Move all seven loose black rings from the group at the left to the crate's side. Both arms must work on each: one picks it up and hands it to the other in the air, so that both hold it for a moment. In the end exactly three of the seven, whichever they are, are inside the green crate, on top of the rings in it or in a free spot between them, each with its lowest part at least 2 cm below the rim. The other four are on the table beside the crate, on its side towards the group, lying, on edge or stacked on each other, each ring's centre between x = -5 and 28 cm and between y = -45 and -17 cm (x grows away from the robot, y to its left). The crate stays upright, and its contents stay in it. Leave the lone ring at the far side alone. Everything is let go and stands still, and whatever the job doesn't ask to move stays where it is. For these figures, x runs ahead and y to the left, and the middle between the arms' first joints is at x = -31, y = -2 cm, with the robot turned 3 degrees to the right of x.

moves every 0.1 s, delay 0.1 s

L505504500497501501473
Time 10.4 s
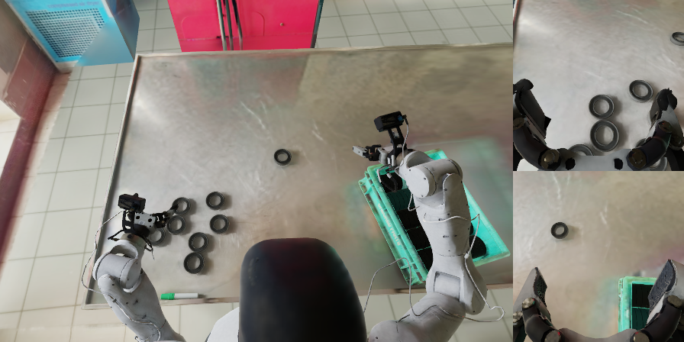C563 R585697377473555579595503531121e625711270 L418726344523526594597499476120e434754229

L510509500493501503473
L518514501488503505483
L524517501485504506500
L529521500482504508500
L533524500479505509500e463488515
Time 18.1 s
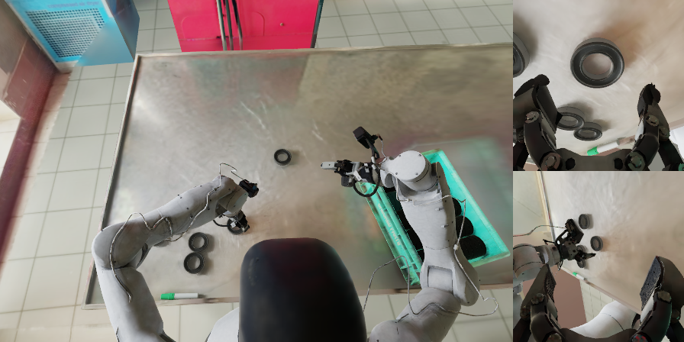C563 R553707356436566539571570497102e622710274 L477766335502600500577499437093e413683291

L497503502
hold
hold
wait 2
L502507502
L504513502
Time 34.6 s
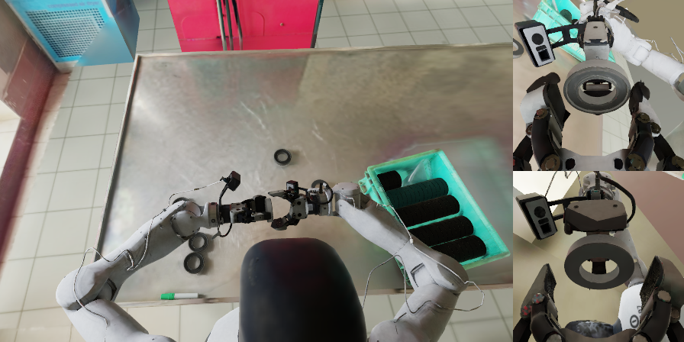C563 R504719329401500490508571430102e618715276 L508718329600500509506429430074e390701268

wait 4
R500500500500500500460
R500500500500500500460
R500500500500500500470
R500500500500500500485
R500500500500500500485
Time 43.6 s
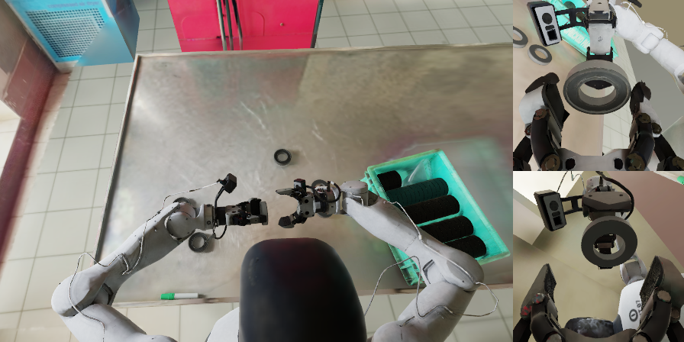C563 R508719330400502491508571430102e622705277 L505720328600503509509429431076e389702265

R487499496 L508494503e505508503
R494500498 L504496502
R497500498 L501496502
R499500498 L500497502
R499500498 L499497502
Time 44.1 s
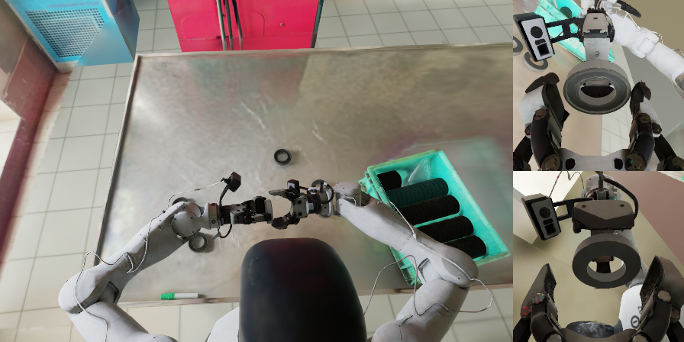C563 R504719329400501490508571430102e620706279 L508719329600501509507429430076e391705267

L499496502
L499496502
L500497501
hold
hold
hold
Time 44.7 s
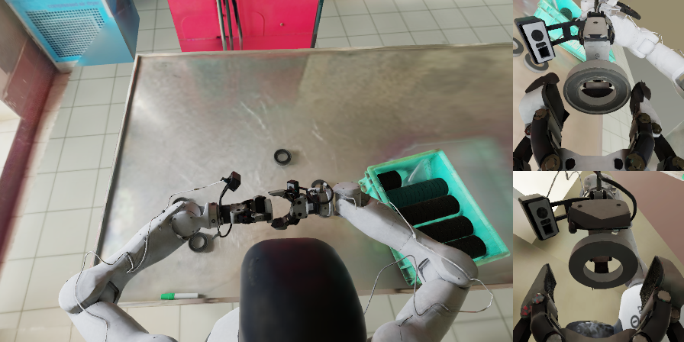C563 R504719329400501490508571430102e620706279 L508718329600501509507429430076e391705267

hold
hold
R500500500500500500460
R500500500500500500460
R500500500500500500470
R500499501500500500486
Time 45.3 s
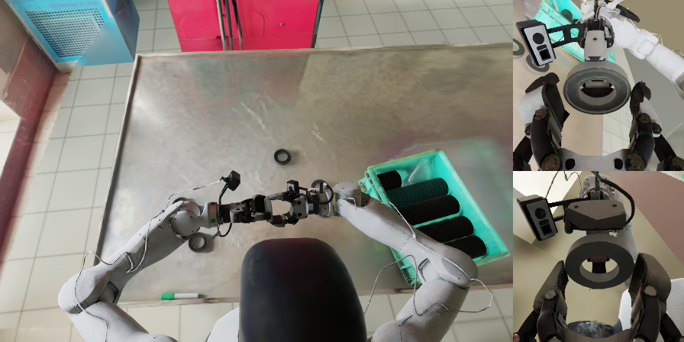C563 R504719329400501490508571430074e620706279 L508718329600500510507430429076e390705267

R500499501500500500487
R500500500500500500487
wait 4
L500501499500501500519
L499501499500501500519
R508502500501499498490 L491502500500500502515
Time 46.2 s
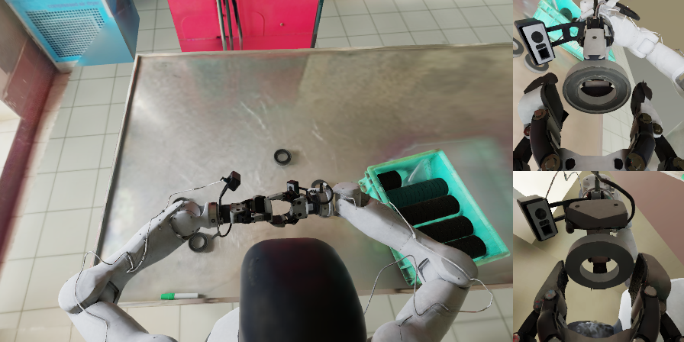C563 R504719329401501490508571430074e621705278 L508718328600501508506430429090e390704266

R516504500502498496490 L482504501499499504500
R521513497506496490490 L478512500499499510500
R521521494508494486490 L479520499499499515500
R522526493510492483490 L477526498499499519500
R524530493512491480490 L475530497498500522500
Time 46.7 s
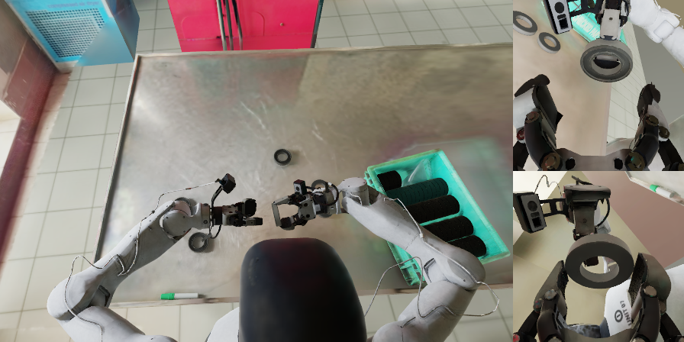C563 R512727326404521482528574439074e622702278 L499727327597522509522431431093e387700263

R525530494512490479490 L473530497498500523500
R526529495512490480490 L472529498498499523500
R528529497512491480490 L470528498498499523500
R529528497512491479490 L469527497499500523500e497496497
R532526498512490479490 L467525497499500523500e498497497
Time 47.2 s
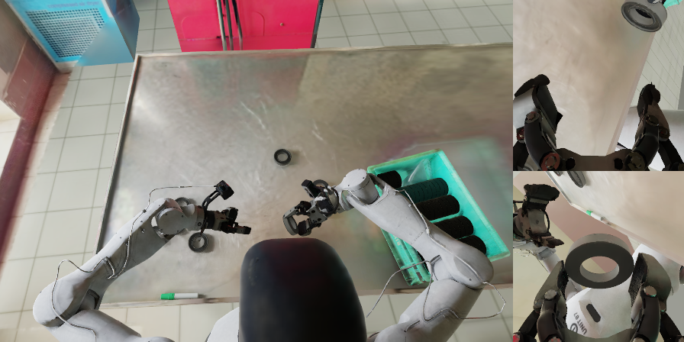C563 R526743324423559475564568463074e623695278 L484744325579561507549444434093e384694261

R533525499512490479490 L466523496498500522500
R534524502512490479490 L464522496498500522500
R534522502511490480490 L463521497498500522500
R536520504512490480490 L461519496498499523500
R537518505512490479490 L460517496498499523500
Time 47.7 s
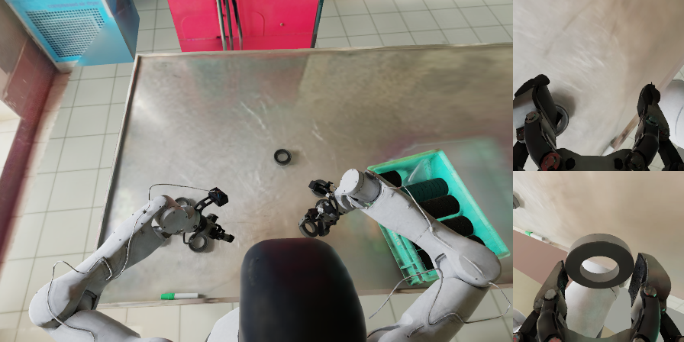C563 R542754325452585479588547487074e623689279 L467755323551586504567463435093e384692261

R537516507512490479490 L461515495498500522500
R536515508511490479490 L461514496498500522500
R531513507510491482490 L467512496498500520500
R526511506509492484490 L472511497499501517500
R517511505507494487490 L482510498499501513500
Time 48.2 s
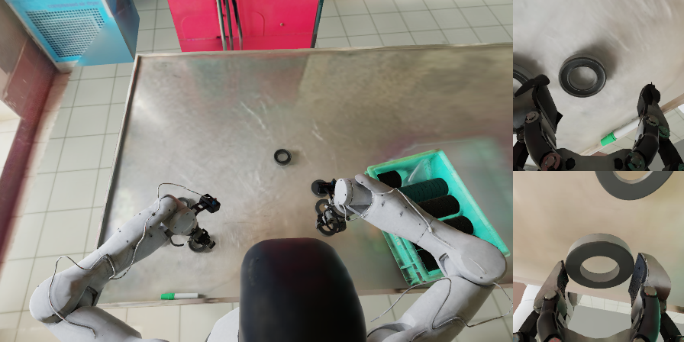C563 R559762329487599493599514510074e622683280 L447763320514599501576490436093e385690264

R510511504505496490490 L489510499499500510500
R505509502503497494490e494491505 L495508501499500506500
R503507501502498497490e495491504 L497506501500500504500e504490507
R502503501 L498502502e502489504
L498499501
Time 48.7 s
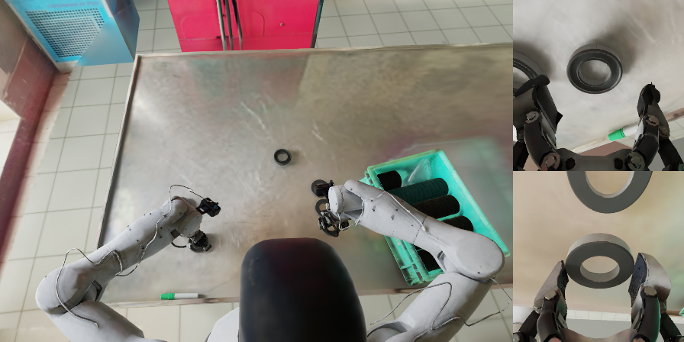C563 R563766331500600500599500516074e620680281 L443767320500600500577500436093e387688267

hold
hold
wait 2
R501507499 L499507501500499500500
R502512499500500499490 L499514501
R503515497 L499517500499499500500
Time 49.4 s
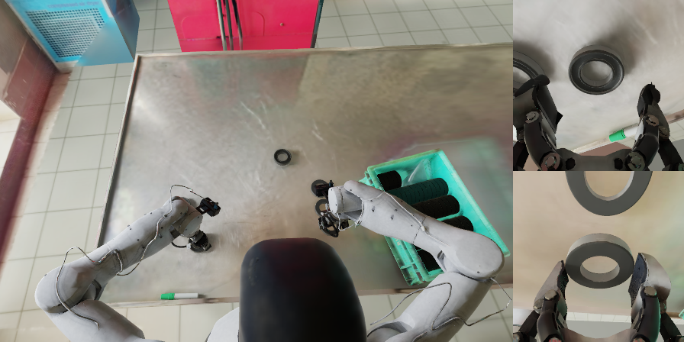C563 R563768330500600500599500516074e620680282 L443769320500600500577500436093e387687268

R502510498 L500510499
R501508499 L499508500e502494503
R501508500 L500508500e502492504
R501509499 L498508500
R501509499 L499507501
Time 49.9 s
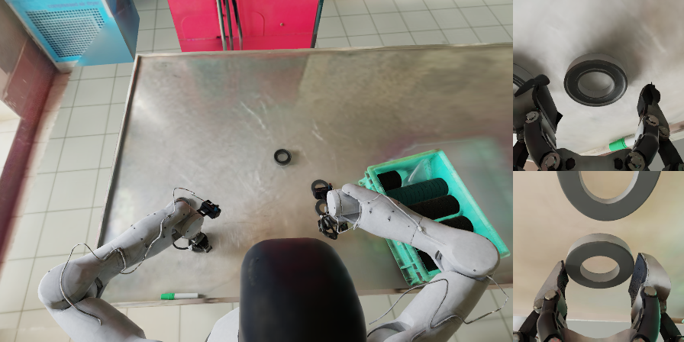C563 R564772330500600500599500516074e619681282 L443774320500600499577499437093e388687269

R501508500 L500508501
R501508500 L500508500
R501506500499501500521 L500506499500500500466
R501504499499500500521 L499504500500500500466e501493502
R501502499500500500516 L499502500500500500477e501493502
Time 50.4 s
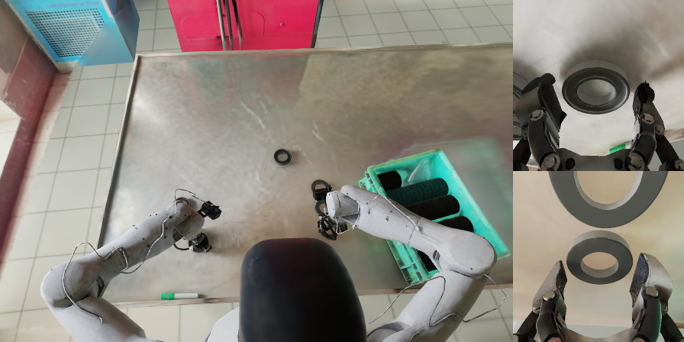C563 R564775330500600500599500516084e619683283 L443776320501600500578499437078e389687270

Re498496501 L500501499500500501487
Re498496501 L500501499500500500487
L500501499500500500487
hold
hold
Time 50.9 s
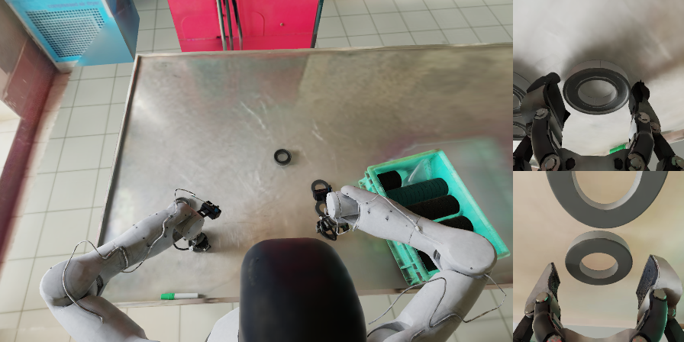C563 R564775330500600500599500516093e619682283 L443776320501600500578500437074e389686270

hold
hold
hold
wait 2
R498490499499501501509 L500493499500500499490
R498481498498501503509 L501484499500500498490
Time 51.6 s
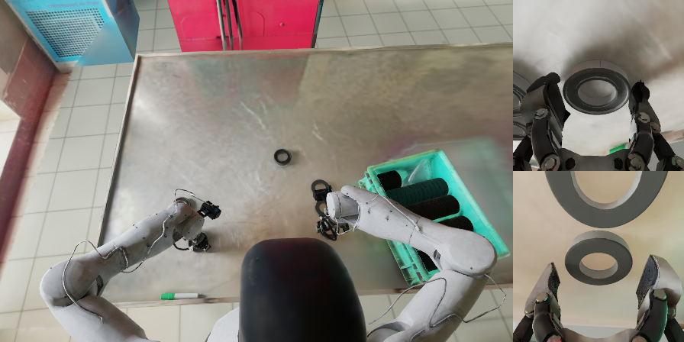C563 R564774329500600499599500516096e619682282 L443776320501600500578499437074e388685269

R490477497495504508506 L510474503501500492490
R482477495493507513500 L520469507503500487490
R475479494491509517500 L529471509503500482490
R471482492489510519500 L536475509503500479490
R470483492488510519500 L537479509503499479490
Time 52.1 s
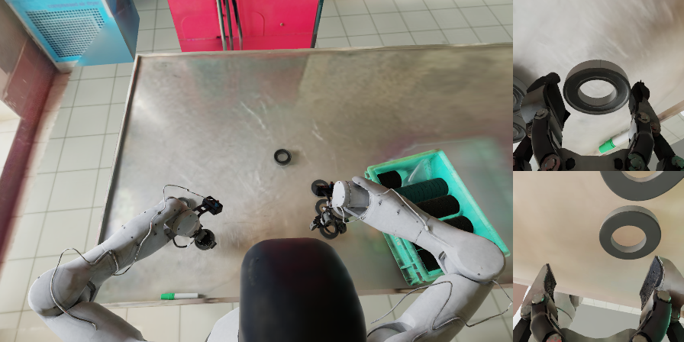C563 R553763326475596487597525503102e621682280 L455764321526597501575481437074e386684266

R470483493488510520500 L536481508503499479490
R470482495489510520500 L536480508503500478490
R471481496489510519500 L535478508503500478490
R472478497488510519500 L533476508503499478490
R473477499488510520500 L532475507503499478490
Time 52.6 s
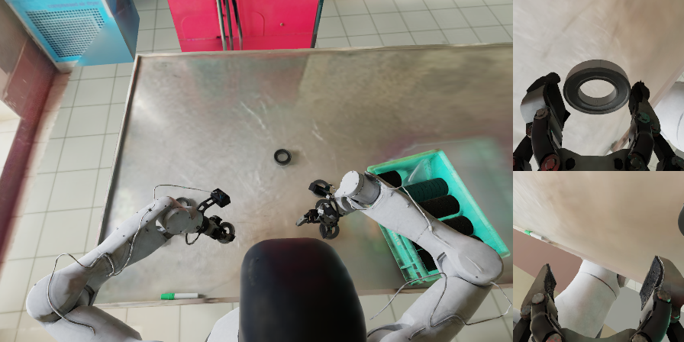C563 R537752323441577475580556479102e623688279 L474754324561579505562456435073e384687263

R475476501489510520500 L531474507503499478490
R476475502488510519500 L530472507502500478490
R477473504488510519500 L528470507502500479490e501515500
R478473505488510519500 L528469507503499479490e502516500
R481472506488510519500 L527468506503499477490
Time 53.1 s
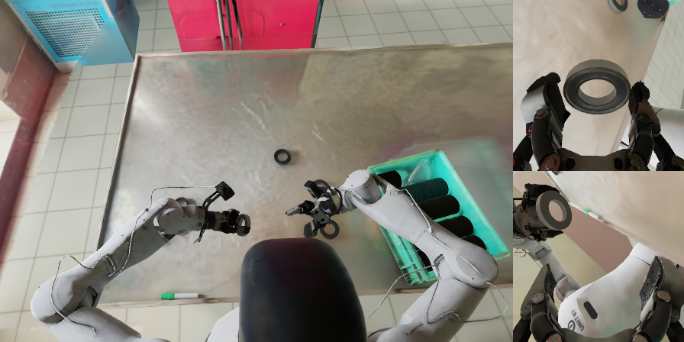C563 R524739324416548475554572456102e623693278 L488742326584553507544440434073e385692263

R482471507488510519500 L524468505502500477490
R483471509489510519500 L521467506502500478490
R483471509489509519500e499518497 L521466506502500478490
R481475507490508517500e497518499 L518469505502500481490
R478478506491507515500 L516473504502500483490
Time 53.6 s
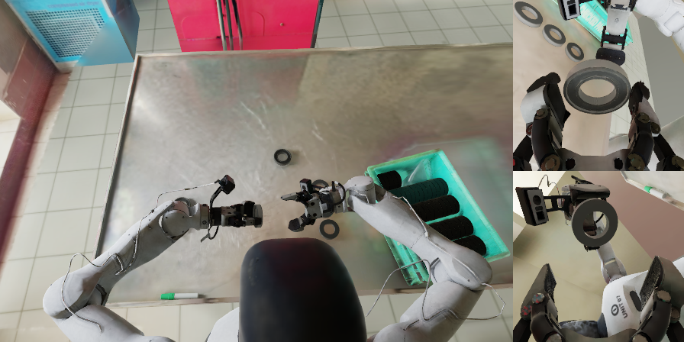C563 R515723328402512485519574435102e623699277 L500726328598516509518429431073e387698265

R476487501494503509500 L515479504502499488490
R475495498497501504500 L515485504501499492490
R482499497 L511491503501500496490e507511505
R489500497 L508496502e505509503
R495500499 L504498502
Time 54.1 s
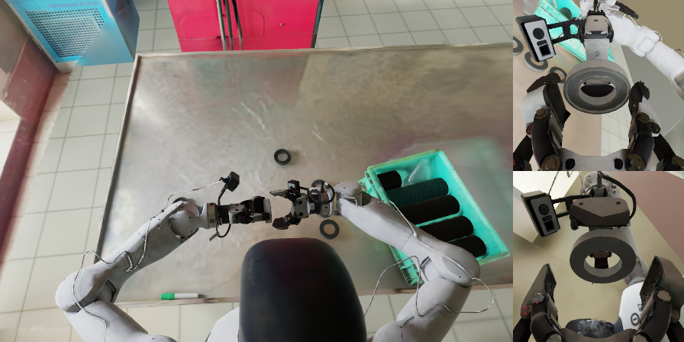C563 R505719329401500490507570429102e620703279 L507718329600500509507428431073e390703267

R498500499 L501497502
L500497502
L500497502
L500497502
L499497502
L500498501
hold
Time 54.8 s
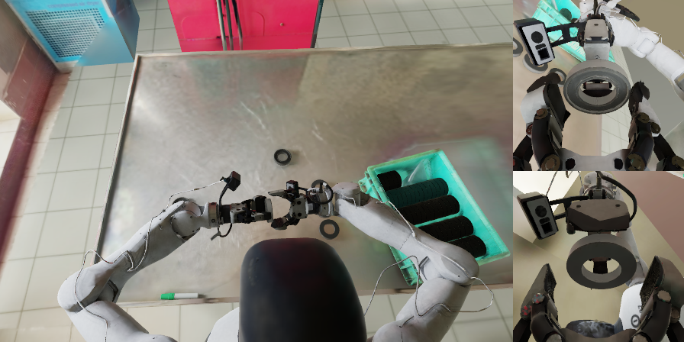C563 R504719329401500490507570429102e620704280 L508718329600500509506428430073e391704268

hold
R500500500500500500460
R500500500500500500460
R500500500500500500470
R500499501500500500488
R500499500500500500487
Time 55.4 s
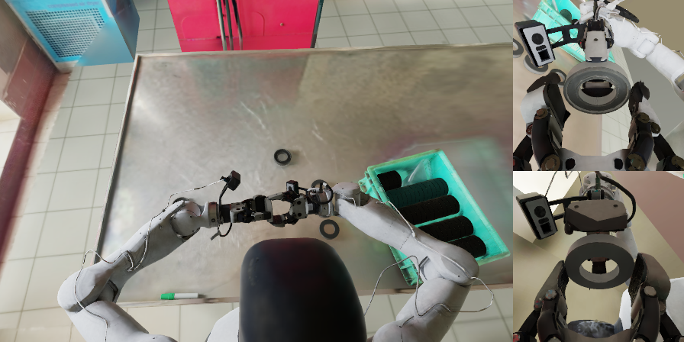C563 R504719329401500490507570429073e620704280 L508718330600500509507429430073e391703268

R500499500500500500487
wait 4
L499500500500500500521
L499500500500500500521
R508502499502499498490 L490502500499500502517
R516505498503498496490 L482505500499500504500
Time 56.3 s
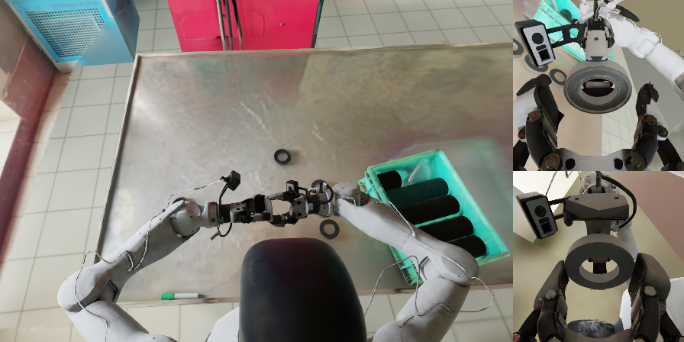C563 R504719329401500489508570429073e620703279 L507718329600501509507429430091e390703267

R521514492506495490490 L474513507498499510500
R521522486509493486490 L472522511497498515500
R523526482512491483490 L467528517497497520500
R524529479513490481490 L464532519496497523500
R526530481513490480490 L461531521496497523500
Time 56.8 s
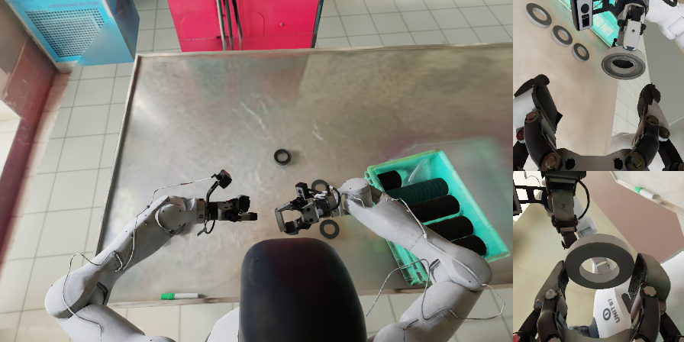C563 R514728322405525479532576443073e624699276 L494728333596526510526430434093e387698265

R527530481513489480490 L460531520496497523500
R529529483513489480490 L458530519496497523500e502496504
R530528484513489480490 L457529518496498523500e504498506
R532527486513489480490 L456526518496498522500
R533526487513489480490 L455525518496497522500
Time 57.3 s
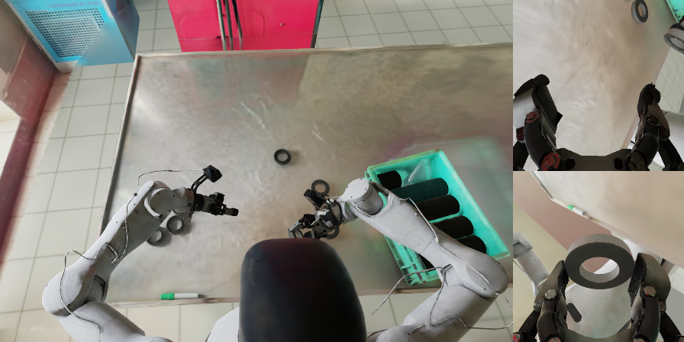C563 R530745313429566473571565473073e628692272 L471746343574567509558444441093e388694268

R535524490513489480490 L453523517496497522500
R536522491513489480490 L451522515496497522500
R538520493513489480490 L449520515496497523500
R538518493513489480490 L449519515496498523500
R538517496513489480490 L449516514496498522500
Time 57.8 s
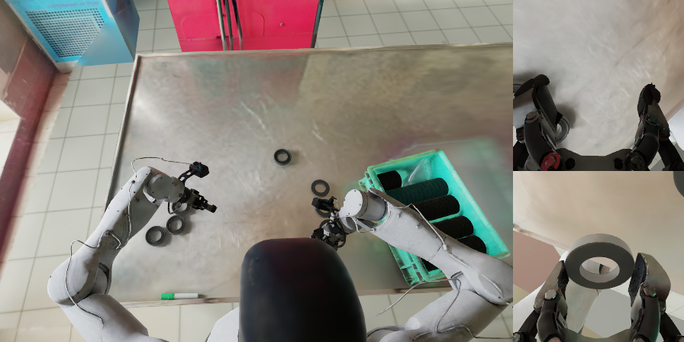C563 R547756309460589480591541499073e630688269 L449757350544590506577466446093e392690273

R538516497513489480490 L448515513496497523500
R532513499511491482490 L455514511496497521500
R526511499509492485490 L463512509497498518500
R517511501507493488490 L475512505497499513500
R510512501505495491490 L485512502498499510500
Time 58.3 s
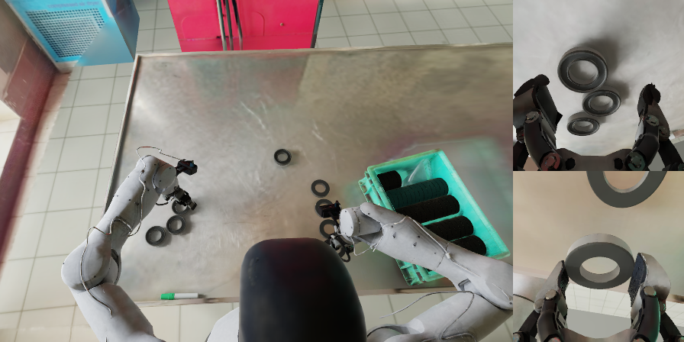C563 R563763309492600496598509520073e631684267 L427764355509600502586493450093e398688280

R505509501503497494490 L493509500499499507500
R502507501502498496490 L496507499499499504500e505492505
R501504501e497493504 L498504499e503491503
R501502500e498494502 L497501500
R501501500
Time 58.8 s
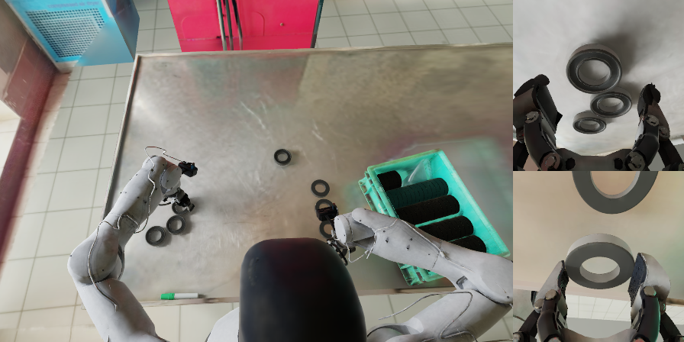C563 R565766310500600500597500524073e629683269 L424767355500600500587500450093e401686283

hold
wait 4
R501508499 L499507500
R502513499 L498514500
R502515497 L498517499
R501509499499500500490 L499511498
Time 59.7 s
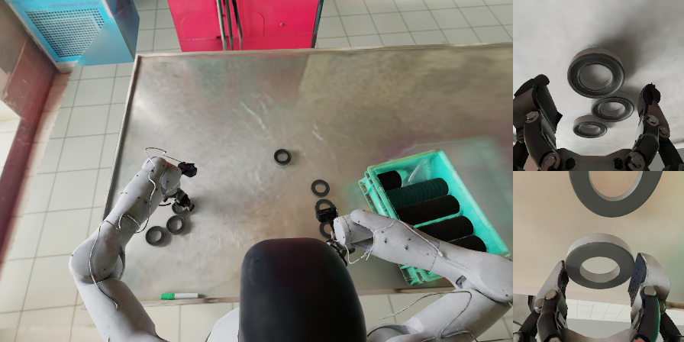C563 R566769309500600500597500525073e629683270 L424770356501600500587500451093e401687283

R501507499 L499508499
R501507500 L499509499e504496503
R501508499 L499510499e504495504
R500508500 L498507499
R500508500 L499507500
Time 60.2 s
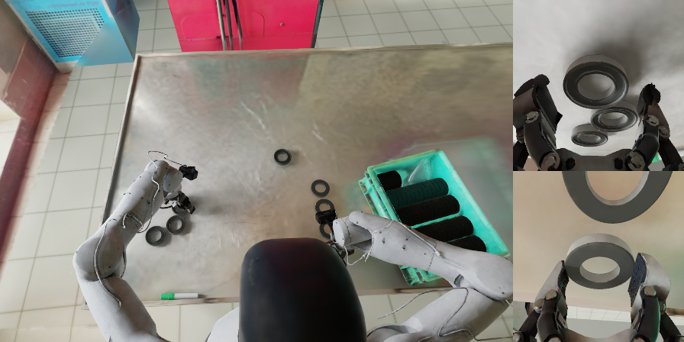C563 R566773309500600500597500525073e629685270 L423775355500600500587500451093e402687284

R501507500 L500508499
R501505499500500500522 L500506499499500501466
R500503500500500500522 L500504499499500501466
R500501500500500500517 L500502499500501500477
L500502498500501500486
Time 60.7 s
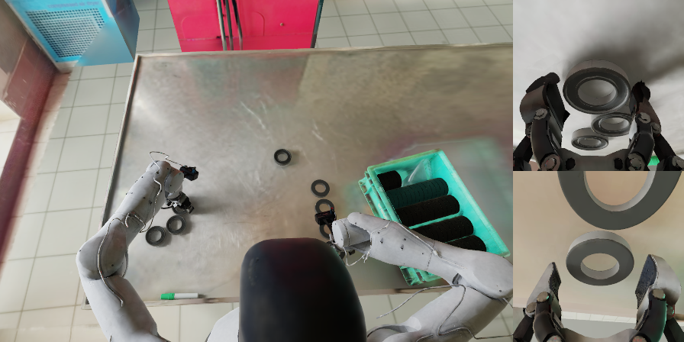C563 R566775309500600500597500525092e629686271 L424776356500600500587500451075e403687285

L500502498500500500486
L500502498499500500486
L500502499
L500502499
L500502499
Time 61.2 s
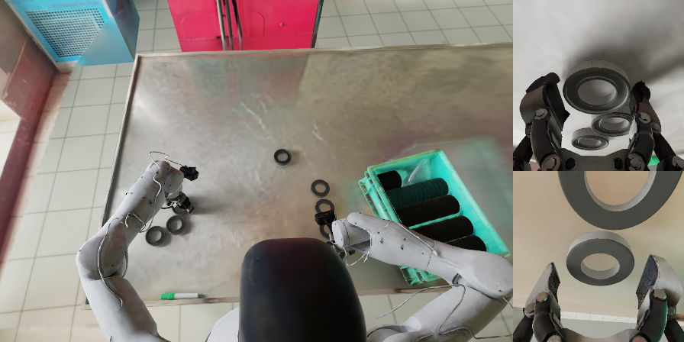C563 R566775309500600500597500525093e629685271 L424776356500600500587500451075e403687284

L500502499
L500502499
L500502499
L500502499
L500502499
L500502499
R500491499499501501509 L500493499500500499490
R499482498499502503509 L501484499500500498490
R489475500497505508505 L512474498502501492490
R481474500495509512500 L524468499504501487490
R475475503493512515500 L536471496504502482490
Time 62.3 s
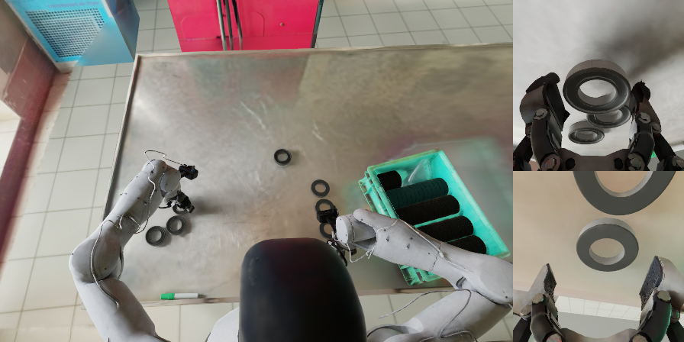C563 R563769308492600495598508520102e630685268 L427771354507600500587494451075e400686282

R471478503492513517500 L545476494505502479490
R469480505492514518500 L548479491505502478490
R468481505492514518500 L548482489504502479490
R469480507492514518500 L548480489504503479490
R469479507491514518500 L548479488505503478490
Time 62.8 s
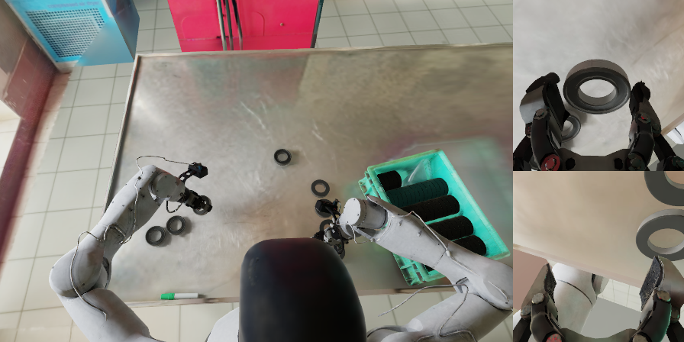C563 R547758310460591487592540494102e631688267 L449760350543590507578467447075e393686275

R470477509491514518500 L545476488505502478490
R471476510491514518500 L544475486504502478490
R473475512492514518500 L543473486504502478490
R473475513492513518500 L542473486504502479490e494515489
R475474514491513518500 L540471486504502479490e495516490
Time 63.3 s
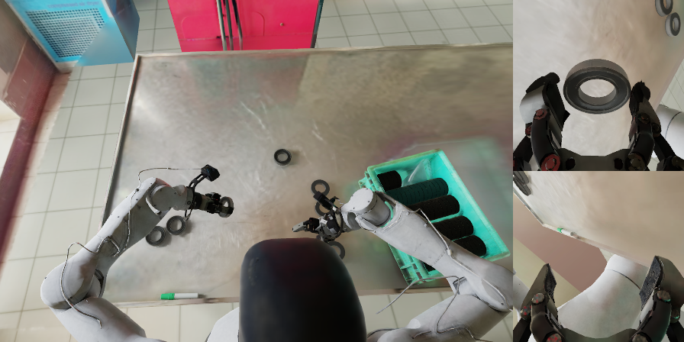C563 R532745315429570489569564465102e631691266 L472748344574566511558444441075e389689269

R476473515491513518500 L539468485504503477490
R477471516491513517500 L536468484505503477490
R478471517491513517500 L535468484504502478490
R477471518492513518500 L533467483504502478490
R478471518491513518500 L532465483504502478490
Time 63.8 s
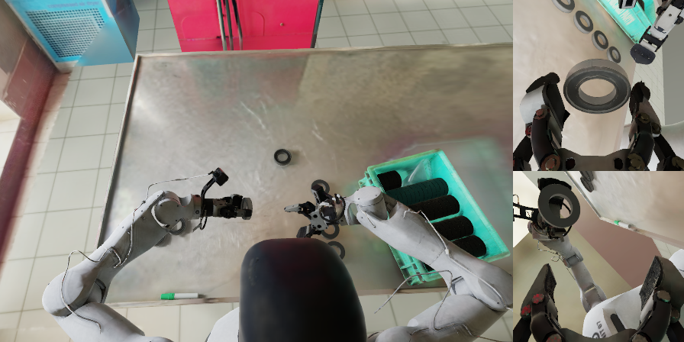C563 R520730324409542500534573441102e631694267 L491732336594531511531431434075e387696266

R476475514492511515500 L528469484503502481490
R474478512494509513500 L526473486503502483490
R472487504496505508500 L522480491503502488490e506516502
R474495498498501503500 L520487493502502492490e507515504
R480498495 L514492498501500495490
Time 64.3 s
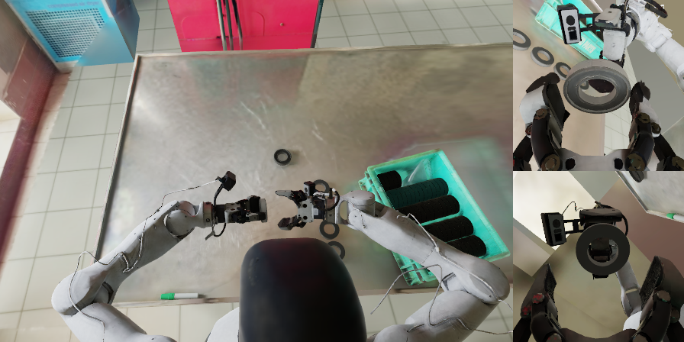C563 R508720331403522513507571430102e629697270 L504719330600503509509429430075e389702266

R487498496 L509496500
R494499498 L504498501
R497499498 L502498500
R498499499 L501498500
R498499499 L501498500
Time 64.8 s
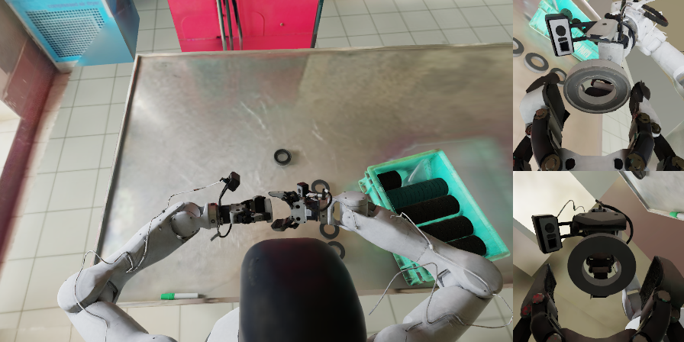C563 R504720330403522513507571430102e627697273 L508719329600500510507429430075e390704267

R499499499 L500498501
L500498501
L500498501
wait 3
R500500499500500500460
R500500499500500500460
R500500500500500500470
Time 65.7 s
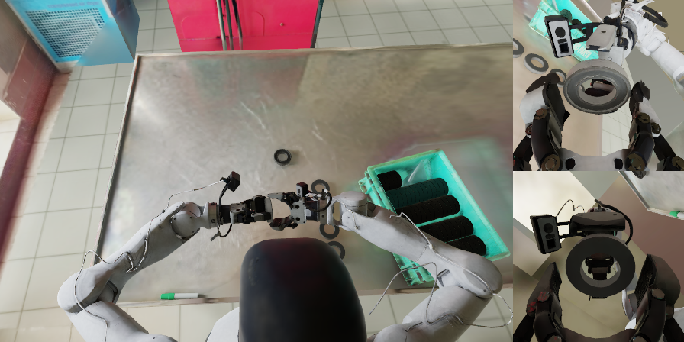C563 R504720329403522512507571430076e627697273 L508718329600500510507429430075e390704267

R500500500500500500485
R500500500500500500485
R500500500500500500485
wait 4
L500500500500500500520
L499500500500500500520
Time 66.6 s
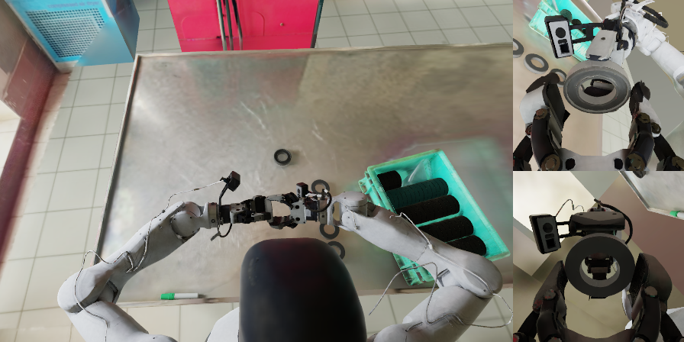C563 R504720329403522512507571430076e627697273 L508718329600500510507429430076e390704267

R509500501501500499490 L492501499500500502516
R518500502501500497490 L486503499500500503500
R534501503502499492490 L480510500499500508500
R545501503504498489490 L477516501498500512500
R557501506506498486490 L473522503498500515500
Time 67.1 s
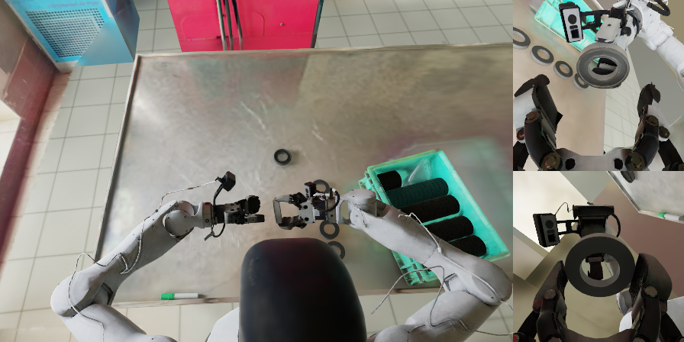C563 R515721329405531510516571432076e630695267 L501721329599510509514429431093e388701265

R562502506506497484490 L472525504498500517500
R565502507507497483490 L471527506498499518500
R565501506507498483490 L471526506499500518500
R565501506507498484490 L469526505499500519500
R564500505507497484490 L468525505498499519500
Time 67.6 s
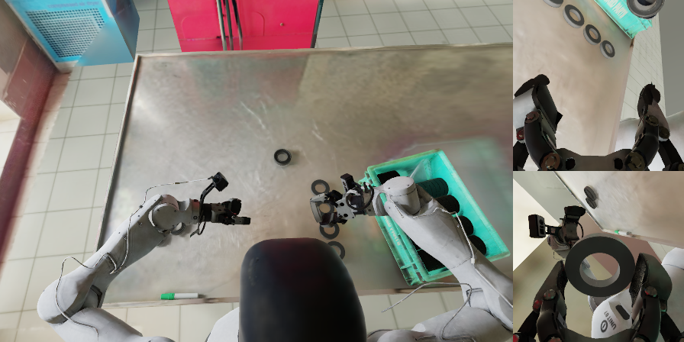C563 R544724330417555508540570441076e636690257 L488733331592538508532434432093e385696263

R564501505506497483490 L466524505498499518500e498498496
R564501505506498483490 L466524504498500518500e499500498
R565502505506498483490 L465523505498499517500
R565502504507497483490 L464522504498499517500
R564501504507497483490 L462520504498500518500
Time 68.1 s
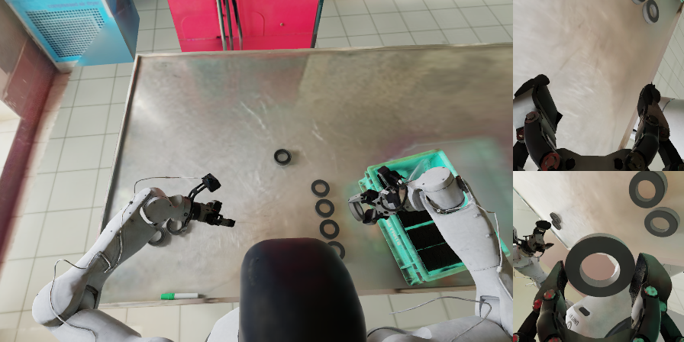C563 R577726331437577510564559451076e638688250 L471745333576565506552446434093e384693262

R564501504506497483490 L462520504498500518500
R564502504506497484490 L462519504499499518500
R564502504506498484490 L462518503498500518500
R571501503507497481490 L461516503498500517500
R584500504509496477490e501478486 L460515504498499517500
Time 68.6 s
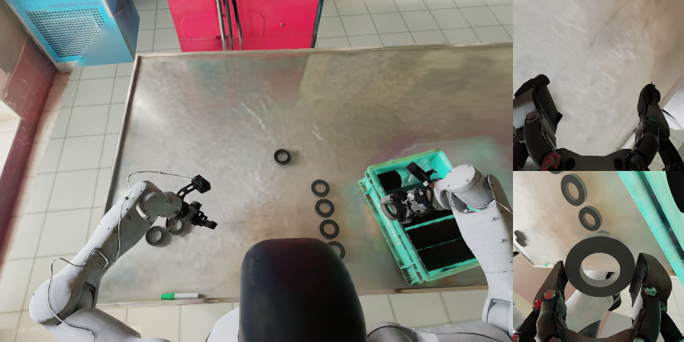C563 R603728332457589513580544460076e638685246 L452754335551586504567463435093e384691263

R593500504510496475490e501484485 L459514503498499518500
R596500503509497475490e502493486 L459513503498500518500
R586500503508497478490 L460513502498500518500
R570502503507497482490 L460513502498500518500
R552511502506498485490 L467512501498500516500
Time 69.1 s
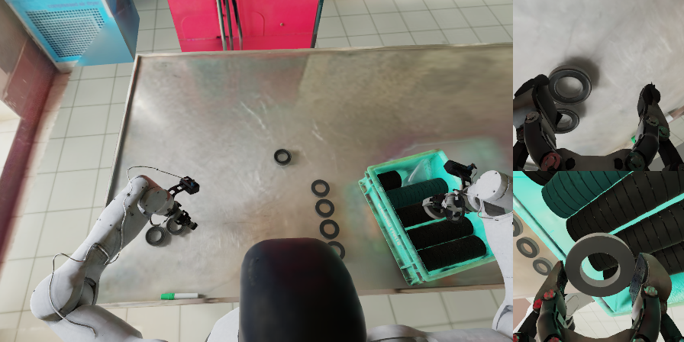C563 R646730333495597524595512472076e639684241 L429762337518598501576487436093e386689265

R542519502505498488490 L473511501498500514500
R520523502504498493490 L483511500499500510500
R507524501502499496490 L490511500499500508500
R498517501 L495509499499500505500e504492506
R500510501501500499490 L498507498499500503500e503489505
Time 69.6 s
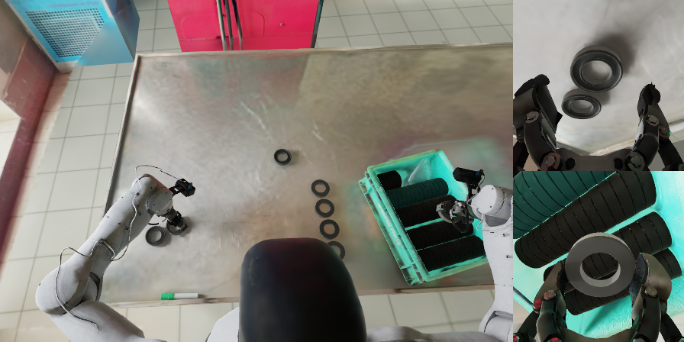C563 R657740333507596529597501475076e639694239 L421766337502600500577498436093e387688268

R500504501 L497503499
hold
hold
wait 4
R501510500 L499508498
R502518500 L499514497
